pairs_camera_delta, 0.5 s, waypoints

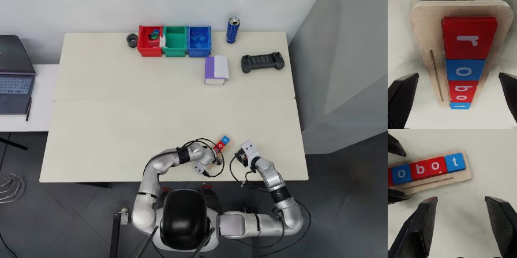R 201 94 1061, -40 -32 86, 82 -55 18, 48. L 88 117 1125, 23 5 97, -74 -64 21, 80. Camera 1127, -1 -31 -95

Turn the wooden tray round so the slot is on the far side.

R: position x=+1 y=+0 z=+0 rotation rx=+0.3 ry=-0.2 rz=-0.2 grip=+1 | L: position x=+0 y=+3 z=+5 rotation rx=-0.3 ry=+0.1 rz=+0.0 grip=-3
